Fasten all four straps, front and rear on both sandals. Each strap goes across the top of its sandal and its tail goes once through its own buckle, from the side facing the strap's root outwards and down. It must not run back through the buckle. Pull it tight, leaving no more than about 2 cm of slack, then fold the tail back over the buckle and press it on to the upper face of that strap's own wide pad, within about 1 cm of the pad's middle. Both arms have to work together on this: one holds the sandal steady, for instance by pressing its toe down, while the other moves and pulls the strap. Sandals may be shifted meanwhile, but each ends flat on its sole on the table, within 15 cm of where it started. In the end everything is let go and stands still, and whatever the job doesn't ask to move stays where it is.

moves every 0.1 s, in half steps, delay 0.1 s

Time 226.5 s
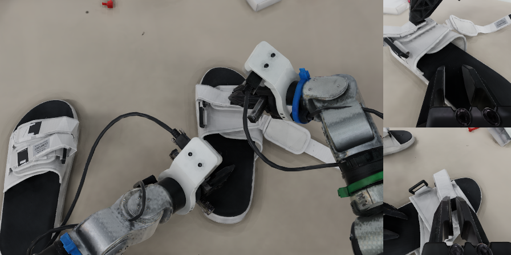C563 R518650343430559539550502586008e557622279 L514659319568543560566501425023e451633261

R517534492 L481568472480500518500
R517532492494504497500 L481568472480500516500
R517536490492504497500 L481568472480500518500
R519542486490506497500 L480568474482500518500
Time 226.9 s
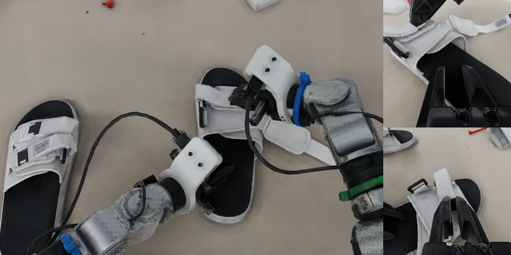C563 R518650343429557541549500587008e558623278 L514659319568544559566501425023e452633261

R521546486490506497500 L480568474482498518500
R522546484488506497500 L481566472482500516500
R522548484486506497500 L481566472482500516500
R522550484484506494500 L481566472482500516500
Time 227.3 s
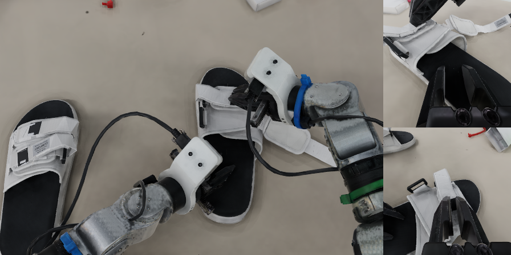C563 R518650343428555542549498587008e558624278 L514659319568544559566501425023e452633261

R522550484484506494500 L480568474482498518500
R522550484484506494500 L480566474482498518500
R522548484484506494500 L481566472480500518500
R522548484484506494500 L481566472480500518500
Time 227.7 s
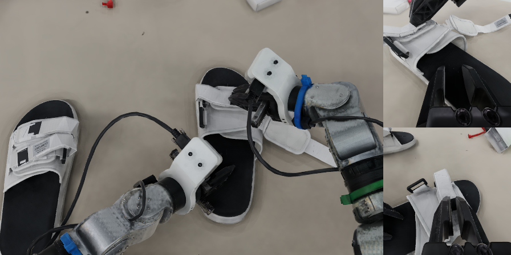C563 R518650343427554542548497587008e558624278 L514659319568544559566501425023e452633261

R520548484484508494500 L481566472480500516500
R522548484484508494500 L480566474482500516500
R522548484482508494500 L480566474482500516500
R522548482482506494500 L480566474482498516500
